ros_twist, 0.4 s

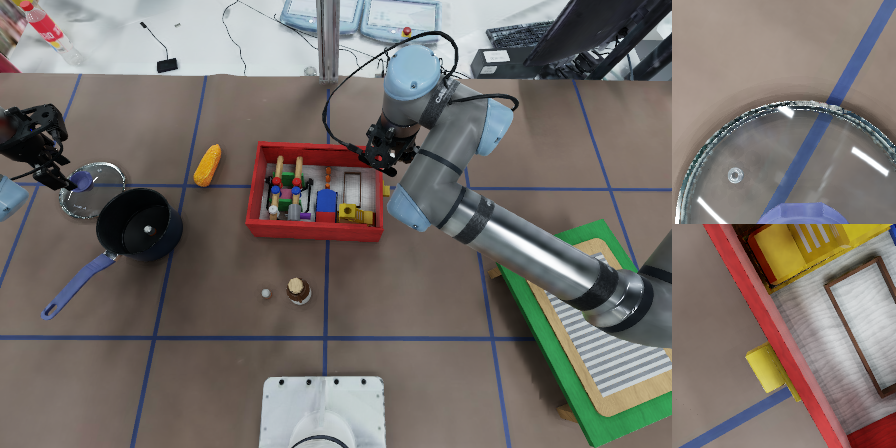R 608 -163 142, 17 -9 -98, 52 86 1, 20. L 585 633 92, 0 0 -100, -87 -49 0, 76. Camera 188 -20 788, 36 -1 -93, 0 -100 1

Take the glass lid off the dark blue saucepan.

right_twist: {linear: {x: 0.043, y: 0.144, z: -0.007}, angular: {x: -0.02, y: -0.05, z: 0.47}}
right_gripper: {position: 0.000}
left_twist: {linear: {x: 0.000, y: 0.000, z: 0.000}, angular: {x: 0.00, y: 0.00, z: 0.00}}
left_gripper: {position: 0.076}
